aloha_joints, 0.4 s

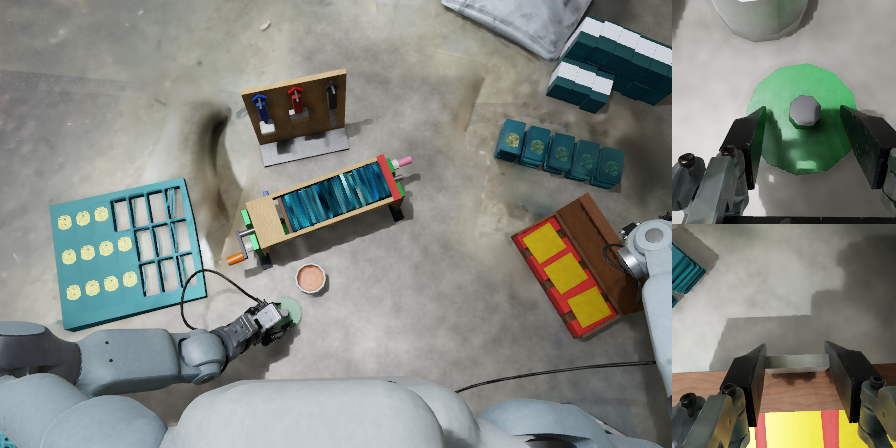R joints -82 30 36 85 114 -21 56, 332 -671 190, 19 -38 -91, -89 -45 0, 40. L joints 33 -38 80 -94 -46 0 -20, 212 112 26, 32 -47 -82, -82 -57 0, 49. Camera 126 -12 1329, 23 -1 -97, -3 -100 0
[0.574, -0.661, 1.401, -1.644, -0.801, 0.001, -0.341, 0.48, -1.435, 0.525, 0.620, 1.487, 1.994, -0.363, 0.981, 0.39]

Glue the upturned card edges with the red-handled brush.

[0.543, -0.517, 1.393, -1.885, -0.816, 0.070, -0.431, 0.44, -1.435, 0.525, 0.620, 1.487, 1.994, -0.363, 0.981, 0.33]
